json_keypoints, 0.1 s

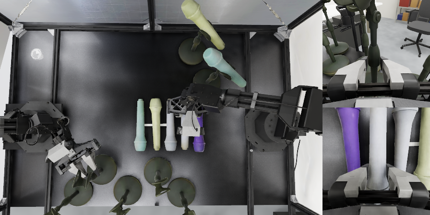R 47 -120 62, -26 1 -97, 1 100 0, 34. L -169 209 157, -81 -56 -16, -57 82 0, 24. Camera 4 -14 927, 8 -1 -100, 0 -100 1
{"right": {"points": [77.8, -120.9, 177.8, 46.7, -146.9, 61.7, 47.4, -93.4, 61.9]}, "left": {"points": [-71.6, 276.5, 175.7, -181.7, 227.5, 156.8, -156.7, 191.1, 157.0]}}

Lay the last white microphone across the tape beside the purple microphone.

{"right": {"points": [74.0, -121.6, 153.1, 40.8, -133.3, 37.9, 40.9, -113.3, 37.6]}, "left": {"points": [-79.5, 269.4, 162.2, -187.2, 218.0, 146.0, -177.2, 200.7, 146.2]}}
